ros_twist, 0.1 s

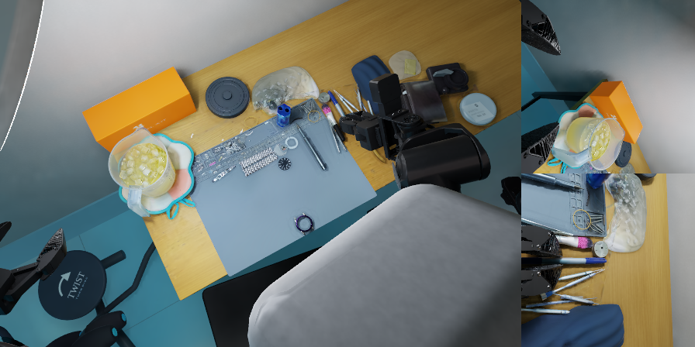R 442 -268 9, 63 8 -77, 12 -99 0, 10. L 376 419 174, 74 -35 -57, -44 -90 -2, 92. Camera 159 60 808, 26 -9 -96, -33 -94 0

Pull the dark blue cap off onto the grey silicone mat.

right_twist: {linear: {x: -0.005, y: -0.004, z: 0.108}, angular: {x: 0.00, y: 0.00, z: 0.00}}
right_gripper: {position: 0.000}
left_twist: {linear: {x: -0.065, y: -0.240, z: 0.022}, angular: {x: 0.13, y: 0.12, z: -0.65}}
left_gripper: {position: 0.075}
